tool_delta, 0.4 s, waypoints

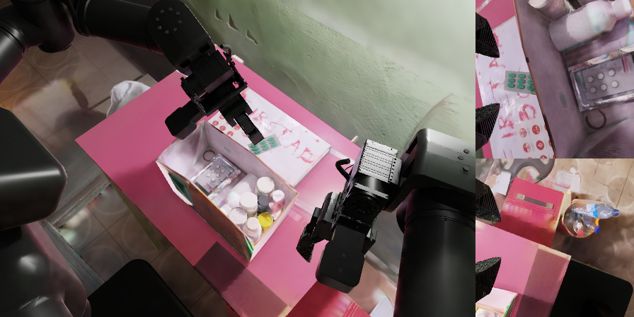R 145 659 169, -7 98 -18, -91 1 40, 44. L 24 729 506, 32 93 17, -50 1 87, 56. Camera 876, -1 86 51, 100 1 0

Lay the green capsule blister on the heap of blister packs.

R500500500500500500501 L482507576503495511499
